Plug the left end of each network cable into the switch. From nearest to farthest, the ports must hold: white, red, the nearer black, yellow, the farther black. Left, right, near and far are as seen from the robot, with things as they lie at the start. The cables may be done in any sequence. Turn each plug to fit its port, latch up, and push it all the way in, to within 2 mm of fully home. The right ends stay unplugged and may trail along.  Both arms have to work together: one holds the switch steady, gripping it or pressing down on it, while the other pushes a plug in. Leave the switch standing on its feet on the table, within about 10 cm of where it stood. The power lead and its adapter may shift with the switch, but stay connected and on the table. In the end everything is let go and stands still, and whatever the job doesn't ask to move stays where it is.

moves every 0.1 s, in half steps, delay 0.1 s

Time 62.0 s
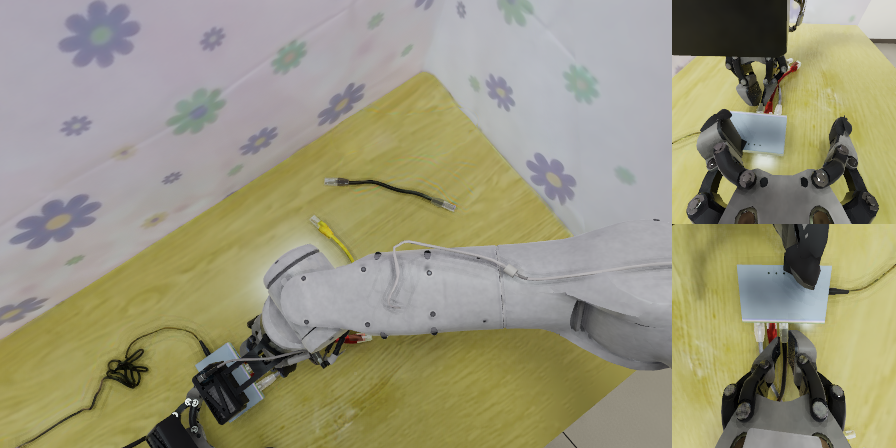C575 R466686249462588472440500580010e564605263 L466677235574524563565498424120e435607140

R492496491 L502534479491502506500
R492496491 L502534479491502506500
R492496491 L502534479491502506500
R492496491 L502534479491502506500
R492496491 L502534479491502506500
R495498497500500500514 L502534479491502506500
R500500500500500500510 L502534479491502506500
R498498502500500500507 L502534479491502506500
L502534479491502506500
R501490504 L502534479491502506500
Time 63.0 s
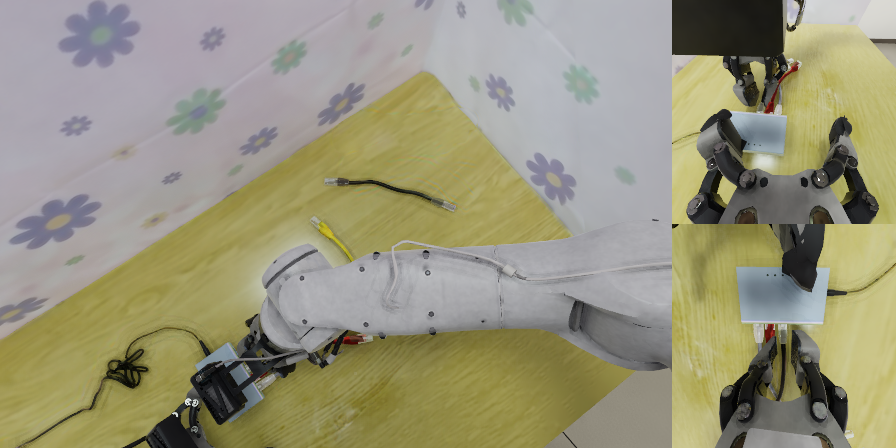C575 R466686249462588472440500580019e564605264 L466677235574524563565498424120e435607140

R503480504 L502534479491502506500
R506470509 L502534479491502506500
R507468515 L502534479491502506500
R511466526500508502500 L502534479491502506500
R515464534500516502500 L502534479491502506500
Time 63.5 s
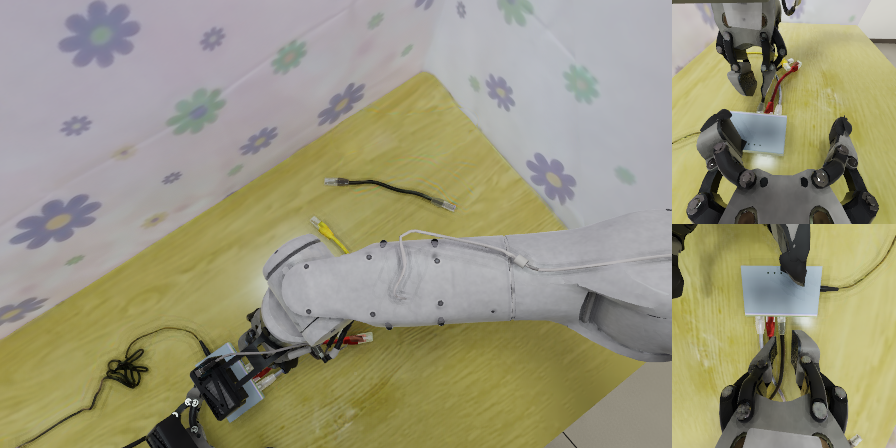C575 R468680252461588472442500581019e567603266 L466677235574524563565498424120e435607140

R518476539500526500500 L502534479491502506500
R516488540500532500500 L502534479491502506500
R519496537500534500500 L502534479491502506500
R521498535500534500500 L502534479491502506500
R519496533498534500500 L502534479491502506500
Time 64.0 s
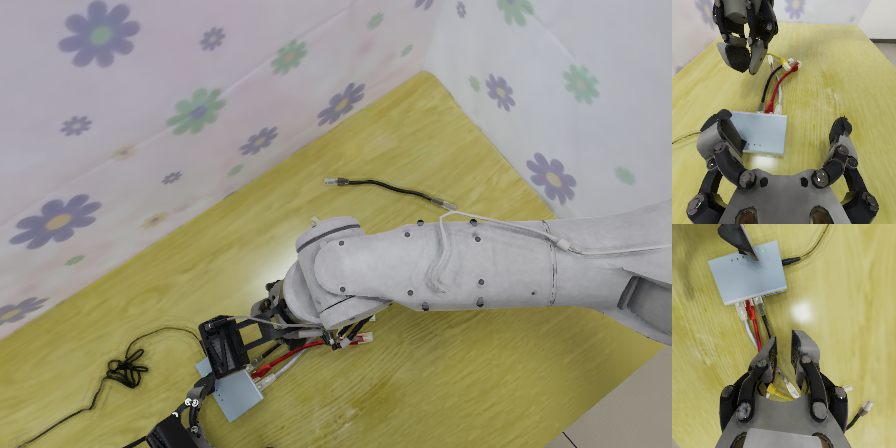C575 R472677263455588486468499595019e576603268 L466677235574524563565498424120e435607140

R519496535498536500500 L502534479491502506500
R519498535500536500500e527518493 L502534479491502506500
R519498535500534498500e525518491 L502534479491502506500
R519498533498534500500 L502534479491502506500
R519496535498536500500 L502534479491502506500
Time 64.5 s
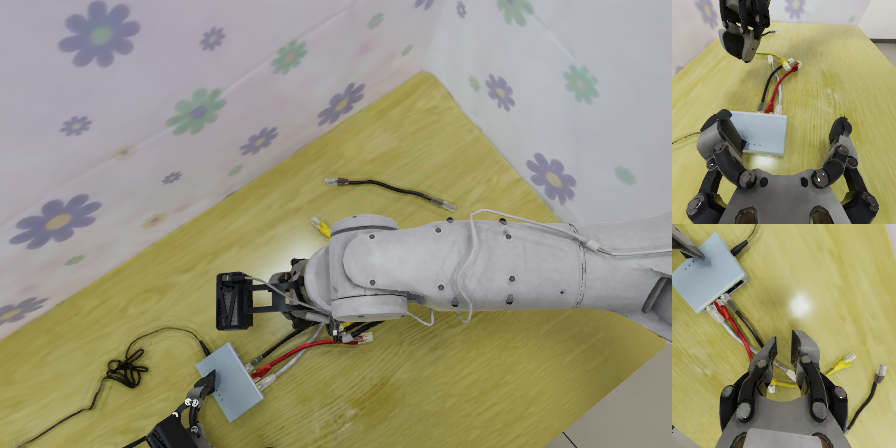C575 R476676273453588501501500600019e582605267 L466677235574524563565498424120e435607140

R519498535500536500500 L502534479491502506500
R517498535500534500500 L502534479491502506500
R519498535500534500500 L502534479491502506500
R519496535500536500500 L502534479491502506500
R519496535498536500500 L502534479491502506500
